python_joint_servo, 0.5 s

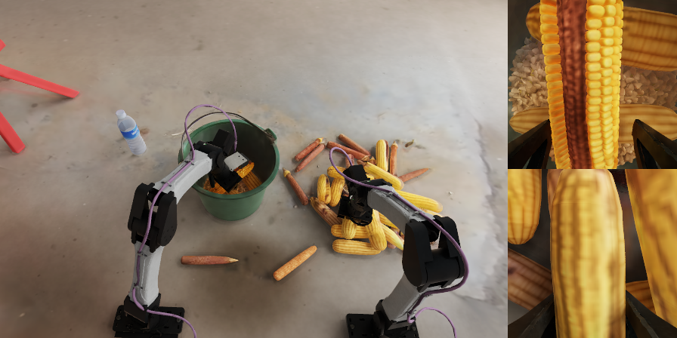R joints 12 102 66 -47 7 27, 336 -289 62, 15 -9 -98, -27 -96 4, 45. L joints -23 125 105 -55 6 20, 442 136 97, 21 -20 -96, -69 -72 0, 62. Camera -114 30 1004, 56 2 -83, 3 -100 0
right.servo_j([0.204, 1.776, 1.155, -0.819, 0.119, 0.469])
right.gripper.move(0.045)
left.servo_j([-0.396, 2.173, 1.840, -0.962, 0.106, 0.356])
left.gripper.move(0.062)

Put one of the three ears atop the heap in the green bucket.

right.servo_j([0.230, 1.714, 1.251, -0.953, 0.112, 0.447])
right.gripper.move(0.034)
left.servo_j([-0.398, 2.137, 1.999, -1.235, 0.050, 0.369])
